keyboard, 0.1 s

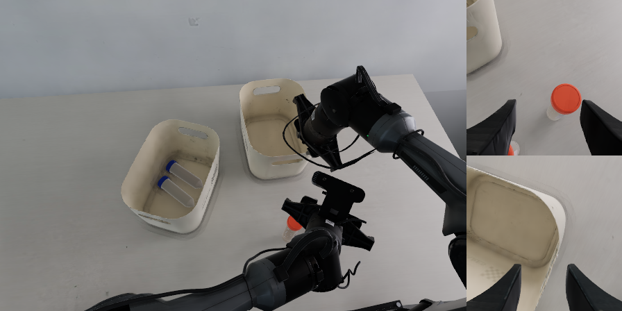R 163 537 362, -2 96 29, 41 28 -87, 38. L 193 569 216, 37 72 58, 87 -5 -49, 56. Camera 733, 0 85 52, 100 0 0

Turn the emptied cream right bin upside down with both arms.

R> d1 f5 k1 x1 L> a12 r7 w6 k2 l1
